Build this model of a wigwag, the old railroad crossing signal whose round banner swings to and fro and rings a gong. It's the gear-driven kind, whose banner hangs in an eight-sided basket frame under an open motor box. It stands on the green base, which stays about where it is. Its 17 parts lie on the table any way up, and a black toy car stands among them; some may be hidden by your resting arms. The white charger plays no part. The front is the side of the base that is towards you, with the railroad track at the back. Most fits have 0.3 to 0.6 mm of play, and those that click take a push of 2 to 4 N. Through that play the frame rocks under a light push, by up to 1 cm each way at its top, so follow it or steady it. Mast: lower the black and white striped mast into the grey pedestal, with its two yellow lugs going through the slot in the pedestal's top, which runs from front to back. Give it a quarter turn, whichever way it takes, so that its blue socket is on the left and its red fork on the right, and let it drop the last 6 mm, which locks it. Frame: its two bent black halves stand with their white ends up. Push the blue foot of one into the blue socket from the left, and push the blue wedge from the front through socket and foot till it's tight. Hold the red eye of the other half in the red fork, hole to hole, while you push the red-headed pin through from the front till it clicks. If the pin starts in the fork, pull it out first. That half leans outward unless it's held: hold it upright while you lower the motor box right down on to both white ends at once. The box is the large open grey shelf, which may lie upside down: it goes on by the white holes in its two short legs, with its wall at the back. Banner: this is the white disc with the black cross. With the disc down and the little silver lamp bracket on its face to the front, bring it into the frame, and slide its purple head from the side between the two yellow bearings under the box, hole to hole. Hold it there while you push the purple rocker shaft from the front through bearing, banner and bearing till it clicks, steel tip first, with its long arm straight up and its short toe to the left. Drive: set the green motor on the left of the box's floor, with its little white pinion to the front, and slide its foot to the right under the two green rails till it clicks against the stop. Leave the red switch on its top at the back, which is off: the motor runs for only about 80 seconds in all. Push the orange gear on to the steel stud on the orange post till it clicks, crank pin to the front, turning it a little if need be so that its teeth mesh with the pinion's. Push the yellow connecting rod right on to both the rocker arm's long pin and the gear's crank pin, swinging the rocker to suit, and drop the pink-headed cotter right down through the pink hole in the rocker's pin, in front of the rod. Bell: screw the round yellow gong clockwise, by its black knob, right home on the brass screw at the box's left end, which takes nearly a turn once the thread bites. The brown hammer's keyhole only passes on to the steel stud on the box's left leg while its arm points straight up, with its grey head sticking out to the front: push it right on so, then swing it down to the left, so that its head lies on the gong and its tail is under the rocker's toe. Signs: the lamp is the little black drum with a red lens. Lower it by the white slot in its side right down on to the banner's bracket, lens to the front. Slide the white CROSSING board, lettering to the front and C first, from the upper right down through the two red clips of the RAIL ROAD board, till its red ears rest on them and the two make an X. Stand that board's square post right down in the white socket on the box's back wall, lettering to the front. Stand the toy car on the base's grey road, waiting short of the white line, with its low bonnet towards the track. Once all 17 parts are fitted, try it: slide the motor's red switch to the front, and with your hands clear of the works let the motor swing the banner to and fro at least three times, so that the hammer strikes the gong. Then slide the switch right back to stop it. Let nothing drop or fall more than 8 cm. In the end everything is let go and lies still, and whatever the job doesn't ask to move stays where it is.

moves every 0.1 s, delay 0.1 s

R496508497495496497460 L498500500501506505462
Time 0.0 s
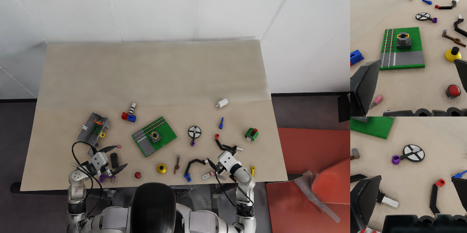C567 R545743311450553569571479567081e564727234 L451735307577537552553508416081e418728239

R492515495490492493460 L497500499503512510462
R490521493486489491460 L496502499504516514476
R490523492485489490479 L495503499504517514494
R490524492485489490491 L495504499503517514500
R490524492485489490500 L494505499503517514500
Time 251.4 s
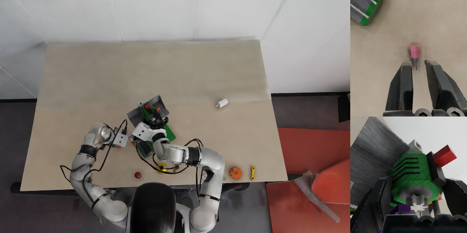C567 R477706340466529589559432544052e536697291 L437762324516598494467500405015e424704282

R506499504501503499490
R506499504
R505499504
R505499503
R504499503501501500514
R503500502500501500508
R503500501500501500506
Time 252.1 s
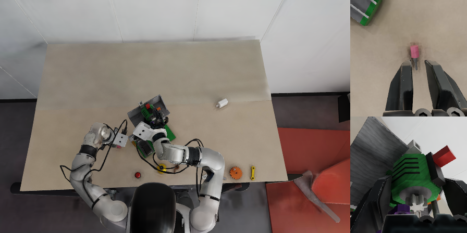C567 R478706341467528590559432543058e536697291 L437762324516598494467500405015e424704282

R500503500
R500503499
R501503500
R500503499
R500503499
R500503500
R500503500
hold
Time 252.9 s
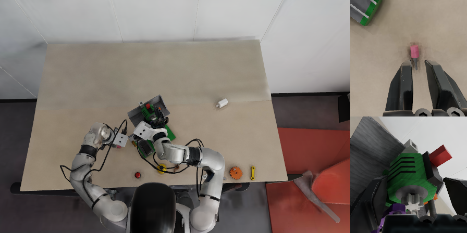C567 R478706341468528590560432542062e536697291 L437762324516598494467500405015e424704282

hold
hold
hold
R500496488499499500511
R502492476500499499511
R505494466498497498506
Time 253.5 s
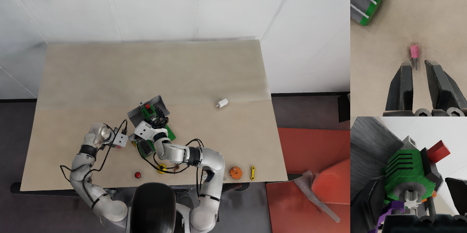C567 R480705340470529591560431541069e537697291 L437762324516598494467500405015e424704282

R505497462497494497500
R511508465493491494500
R517518469491488491500
R521526475490486488500e535495486
R520528478489485487500e536495482
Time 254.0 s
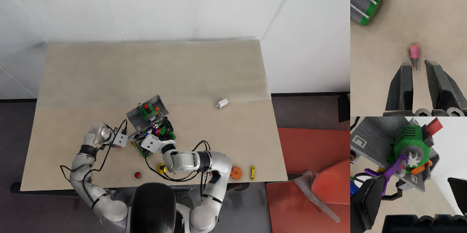C567 R487707327466537587551430550072e543697289 L437762324516598494467500405015e424704282

R513522484492488491500
R512525485491487491500
R518524485491487490500
R517518488494489491500e527494476
R515518486494487492500e525491473
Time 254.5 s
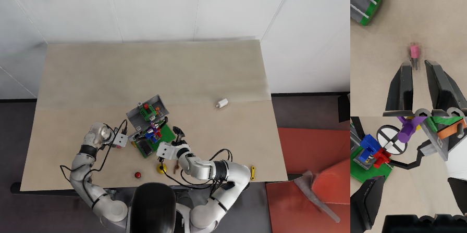C567 R499718321462555575531431566072e557696279 L437762324516598494467500405015e424704282

R517526484491486490500
R516524486492487491500
R514523485492486491500
R519525483491486490500
R519523485492488491500
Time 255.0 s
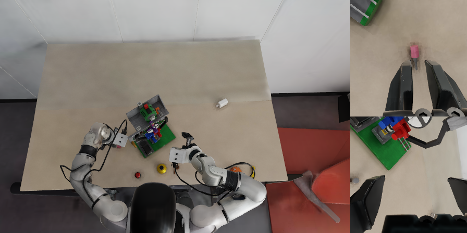C567 R510726316461567563512436576072e566692266 L437762324516598494467500405015e424704282

R519523485491487491500
R522524484490487490500
R523522485491488490500
R524522484491488491500
R526524483490488491500
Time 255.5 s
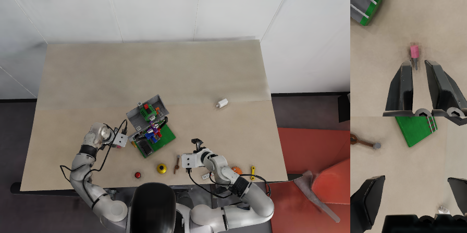C567 R523736310465580548489445583072e570689255 L437762324516598494467500405015e424704282

R526523484490489491500
R526522484490488491500
R530522483490488490500
R530521483490489491500
R531520483490490491500
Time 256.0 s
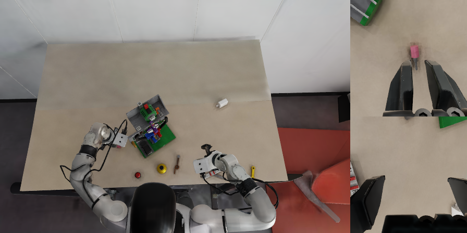C567 R537744305472590533469459586072e570688251 L437762324516598494467500405015e424704282

R532520483490490491500
R532519483490490491500
R533519483490490491500
R534519483489490490500
R532518484489490491500
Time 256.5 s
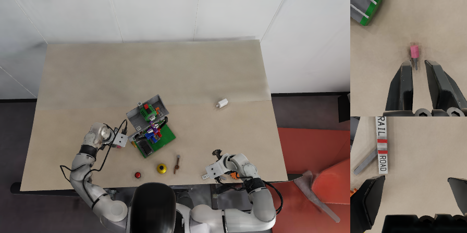C567 R551750300481596521454473584072e570688251 L437762324516598494467500405015e424704282

R532517484490490491500
R531515484491491492500
R527514485491493493500
R519511488493495495500
R515509490493495496500
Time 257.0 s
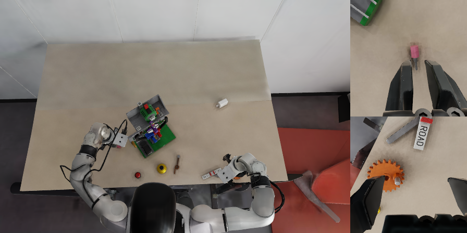C567 R565755296493599509441488580072e571691253 L437762324516598494467500405015e424704282

R513508490494496497500
R511508491494496498500
R509506492496497498500
R507506492496497499500
R507505493496498499500
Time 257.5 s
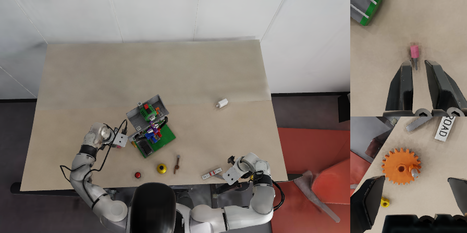C567 R571757294499600504435496576072e571693255 L437762324516598494467500405015e424704282

R507506493495498499500
R506506493495498499500
R504505493496498499500
R501503494
R498503495
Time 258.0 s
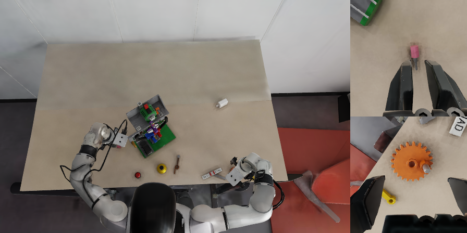C567 R574758292502600501434500575072e570694256 L437762324516598494467500405015e424704282

R497502496
R497502496
R497502496
R496502497
R497502498
R498501499
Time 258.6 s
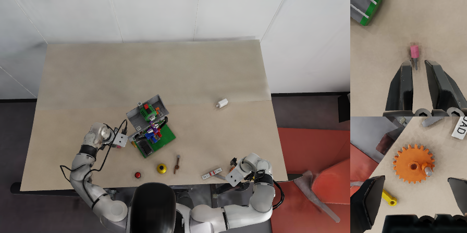C567 R574759292501600500433501575072e570694256 L437762324516598494467500405015e424704282

hold
hold
R500503499
R501506499
R501507499500501501500
R502508499
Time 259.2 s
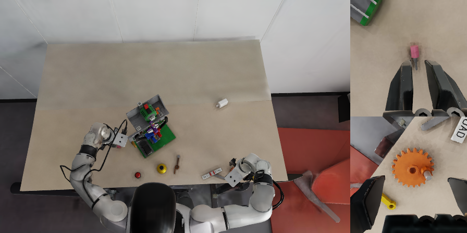C567 R573760291499600500434500575072e570695256 L437762324516598494467500405015e424704282

R503508499
R502507500
R503507499
R503508499
R503507499
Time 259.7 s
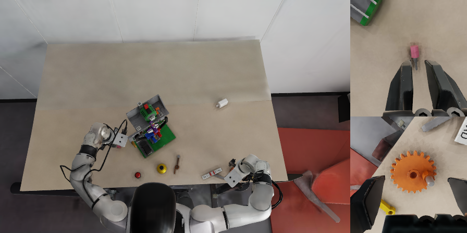C567 R573763291499600500434499575072e570696257 L437762324516598494467500405015e424704282

R502506500
R502506499
R502506499
R503506499
R502505500
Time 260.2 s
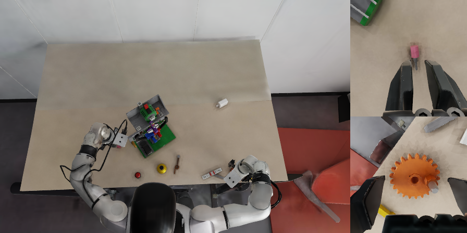C567 R573766291499600500434499575072e570697257 L437762324516598494467500405015e424704282

R503503500
R503502499
R503501499
R502501499
R502500499
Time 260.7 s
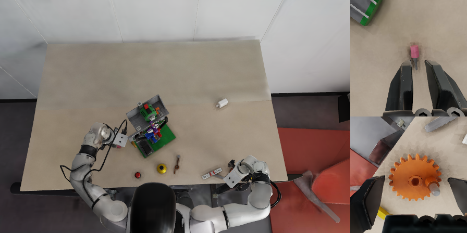C567 R573767291499600500434500575072e570698258 L437762324516598494467500405015e424704282

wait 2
R501500499500500500460
R501500500500500500460
R501500500500500500460
R501500500500500500460
R500500500500500500460
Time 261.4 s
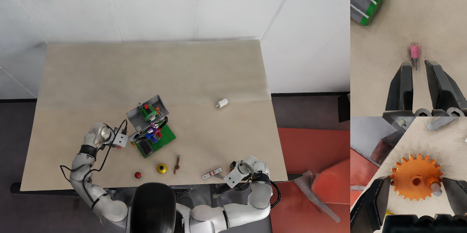C567 R574767291499600500434500575058e570697257 L437762324516598494467500405015e424704282

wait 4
R497488502501500501490
R495477504503499501490
R487468510507498503490
R480465515511496504490
R471464521516494506490
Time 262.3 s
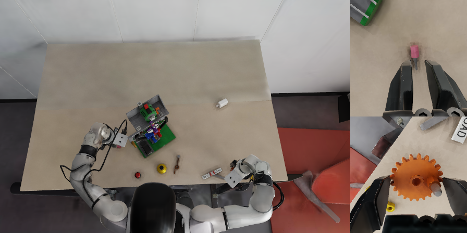C567 R572758293498600506433495574058e570693255 L437762324516598494467500405015e424704282

R466464525518493507490
R461465527520493508490
R460465528522493508490
R460465527522492507490
R460464527522492507490
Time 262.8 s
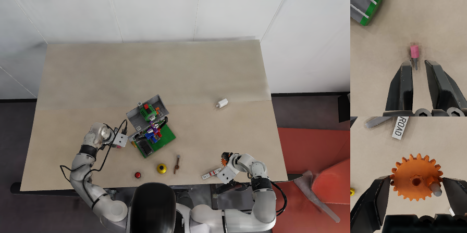C567 R557744304488594533428469562058e570687250 L437762324516598494467500405015e424704282

R461465526522492507490
R462466525523493506490
R461467524523492506490
R461467523523492506490
R461467521523492506490
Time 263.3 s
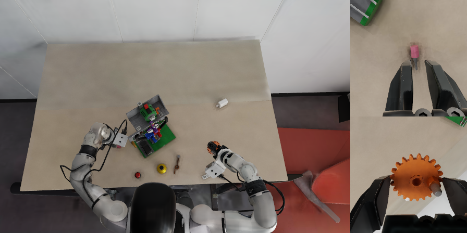C567 R543732314477579556426448542058e569685248 L437762324516598494467500405015e424704282

R460468520523492507490
R461469518523492507490
R461470517523493507490
R462470515523493506490
R461471514523492506490
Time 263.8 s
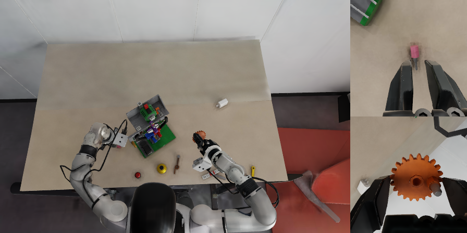C567 R527722322463556574428432516058e570687251 L437762324516598494467500405015e424704282

R463472512524492506490
R463472511524493506490
R465475508524493506490e497527523
R466479506523493506490e495531524
R479480505518496504490
